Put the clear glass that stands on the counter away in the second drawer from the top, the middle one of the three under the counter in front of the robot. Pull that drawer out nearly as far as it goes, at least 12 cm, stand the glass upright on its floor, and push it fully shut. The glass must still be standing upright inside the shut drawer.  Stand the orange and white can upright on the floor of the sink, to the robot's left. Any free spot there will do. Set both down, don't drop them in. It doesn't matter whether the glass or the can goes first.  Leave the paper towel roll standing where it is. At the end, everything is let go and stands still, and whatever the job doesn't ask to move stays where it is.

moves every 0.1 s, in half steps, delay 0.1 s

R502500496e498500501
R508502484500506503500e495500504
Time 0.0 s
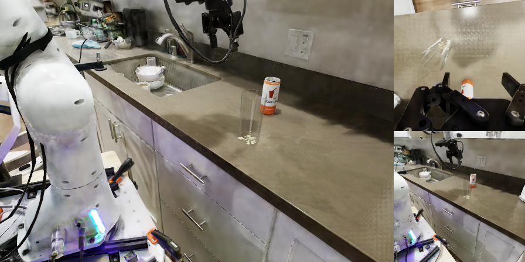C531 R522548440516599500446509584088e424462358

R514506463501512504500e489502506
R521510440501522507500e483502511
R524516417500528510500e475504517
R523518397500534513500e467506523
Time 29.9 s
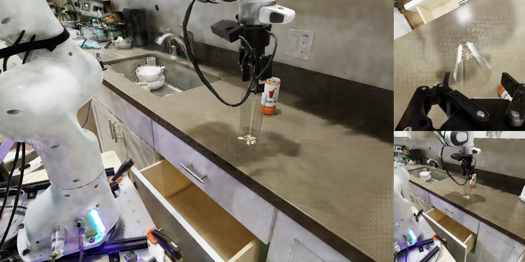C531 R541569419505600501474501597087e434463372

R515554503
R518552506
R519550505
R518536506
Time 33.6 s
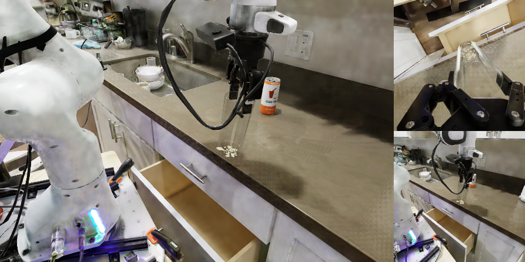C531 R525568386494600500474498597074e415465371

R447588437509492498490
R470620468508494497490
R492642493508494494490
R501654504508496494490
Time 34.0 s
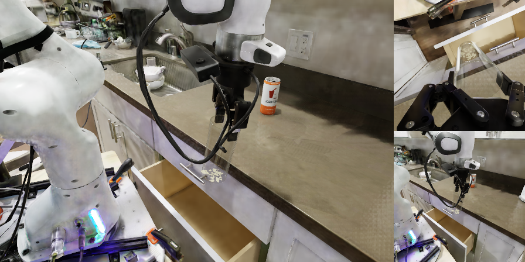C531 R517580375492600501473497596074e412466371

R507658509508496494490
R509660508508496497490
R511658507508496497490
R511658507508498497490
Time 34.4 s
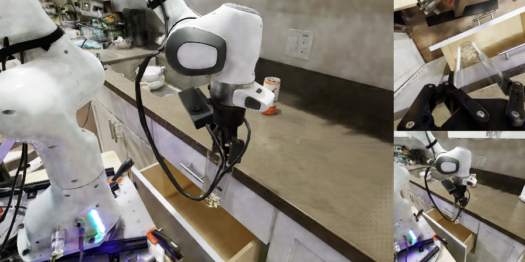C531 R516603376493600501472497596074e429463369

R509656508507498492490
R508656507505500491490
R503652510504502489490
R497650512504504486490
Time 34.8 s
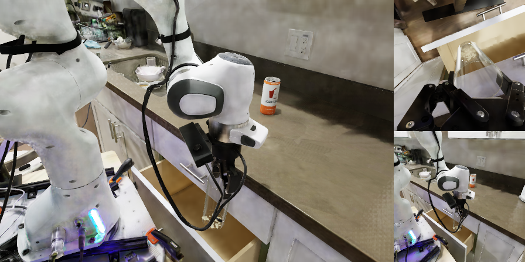C531 R517625376496600502470497595074e457465365

R494646515503506485490
R494642518501506482490
R500634516499504480490
R503630508497504480490
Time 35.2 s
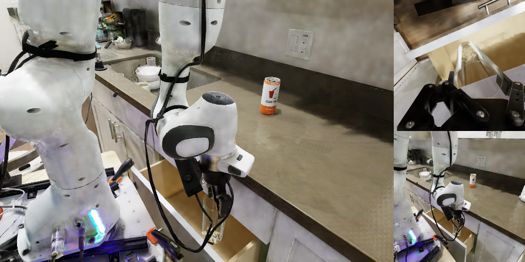C531 R515645379503600505472496596074e484478366

R508606497496504482490
R511584488495504484490
R516548485494504487490
R518520484496504488490
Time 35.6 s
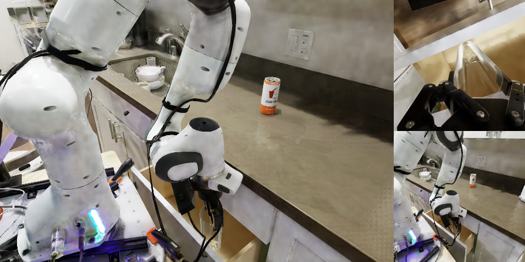C531 R513661382508600505473497596074e500496375

R519500482497502490490
R516488482497502490490
R513484482495502491490
R511484481497502492490
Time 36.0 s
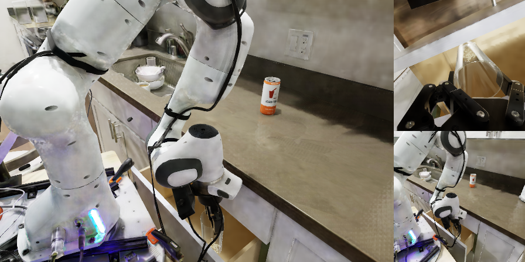C531 R514665382509599505473498596074e503501377

R506486485495500494490
R500488490
R495490494
R495490497
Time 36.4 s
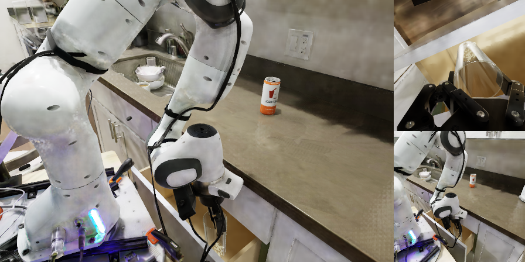C531 R516664380512599503475500597074e502501378

R498492497
R500492497
R503494498
R502496499
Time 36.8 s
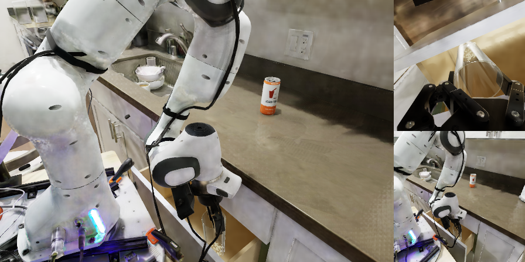C531 R515663380513599503474501597074e502500379

hold
hold
hold
hold
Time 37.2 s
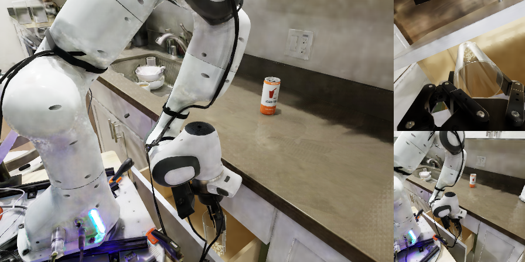C531 R515662380513599503474501596074e502500379

R500524500
R500546500501500504490
R500576503501500507490
R504604505499502508490
R506624508499502508490
R506634511499500508490
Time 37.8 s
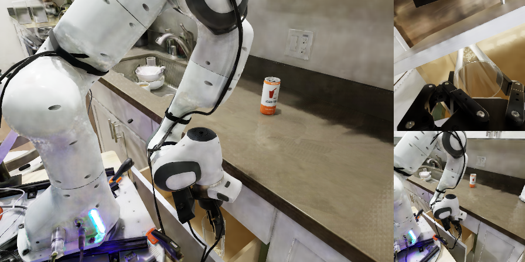C531 R515668379511599502474501596074e505505379

R504638512501500507490
R503638513501500507490
R503622513501502507490
R502604512
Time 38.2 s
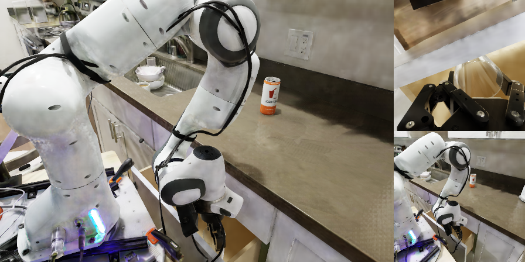C531 R516683379507600501473501596074e510519381

R500584510
R499570508
R496552508
R495540509
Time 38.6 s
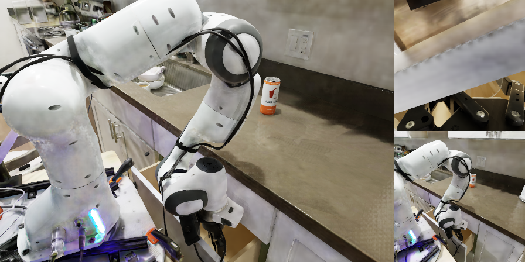C531 R516692380506600500474501596074e512528382

R493530508
R492526509
R491524507
R491524507
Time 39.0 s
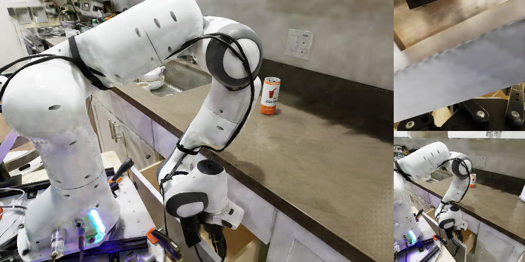C531 R517693380507600500474501596074e513530382

R491522505
R494518502
R497510500
hold
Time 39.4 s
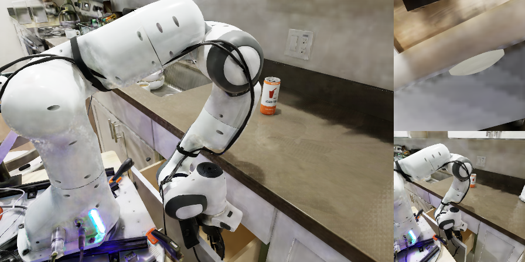C531 R516696381506600501474500597074e513532381

hold
hold
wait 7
R500502500500500500515
R500502500500500500515
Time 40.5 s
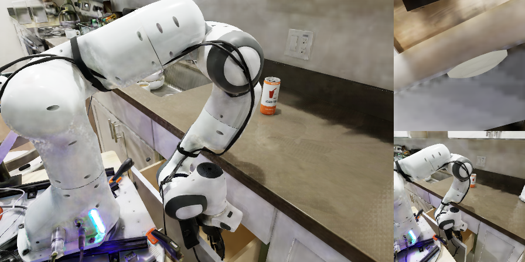C531 R516696381505600501474500597074e513532381

R500502500500500500515
R500500500500500500508
R497476500
R498454501500500497500
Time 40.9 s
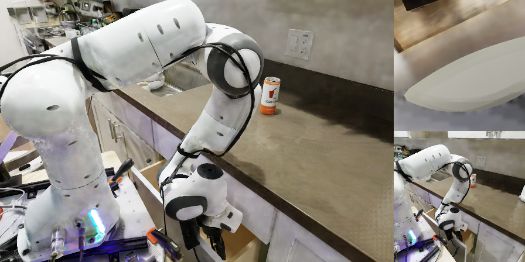C531 R516697381506600501474500597088e513533381

R497420500502500496494
R496388498501500494494
R493350495502502493478
R488324492501504492483
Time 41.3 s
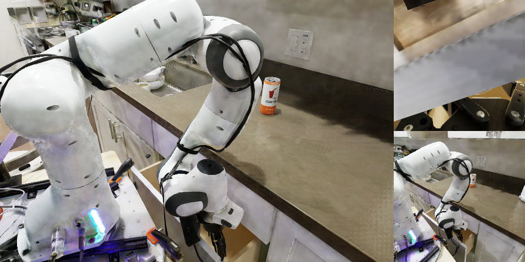C531 R517691381507600502474500597081e512527381

R483310488502508493468
R476302483502510496478
R452322475501520507463
R429344465498528517470
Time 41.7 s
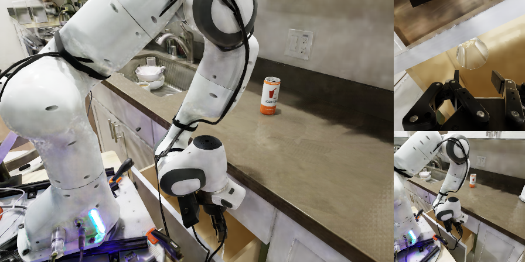C531 R517671380510599502478500598054e506507378

R405386458498534527469
R391422456498538532479
R386452456497540535477
R387468454496542537487
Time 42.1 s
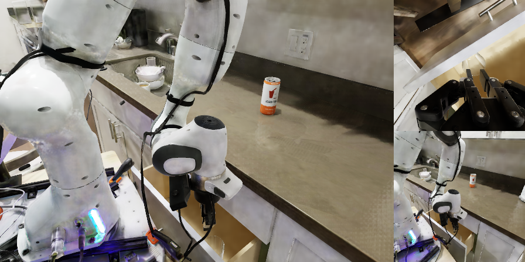C531 R506658374496600500492500600019e496490371

R405496463496538531483
R421518471497534525491
R450544486497524515494
R470568498496516508500
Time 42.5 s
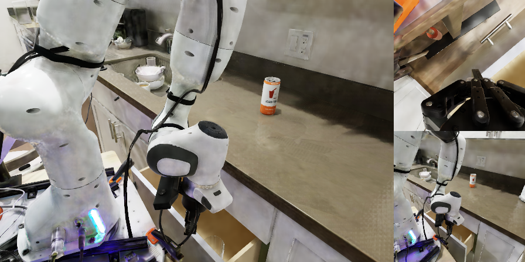C531 R493658368480598500507501600000e495488366

R487574506498510504500
R501572507499508498500
R503550508498506497500
R504530505498506497500
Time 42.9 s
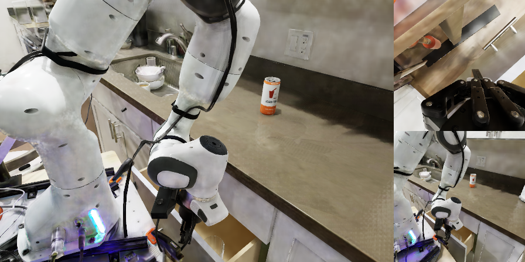C531 R490667368476597501510502599000e502496365

R505512503498506494500
R507500502498506494500
R507496502498506494500
R506494501498506494500
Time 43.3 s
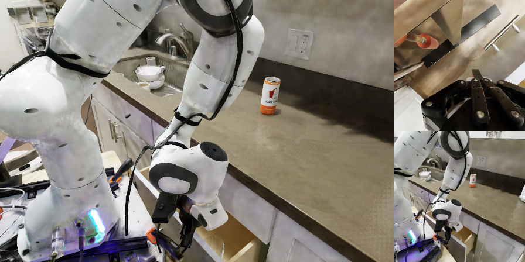C531 R490670368475597501511502599000e505501365

R501494502498504497500
R498494501
R496494501
R494494499
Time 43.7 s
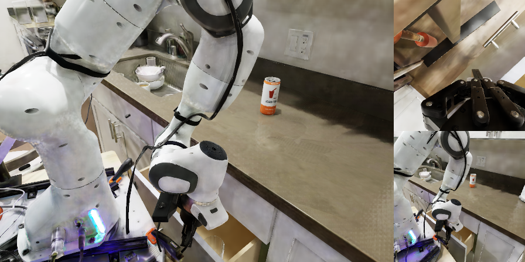C531 R491670368477597501513502599000e505501365

R495496497
R498496497
R501496494
R502496496
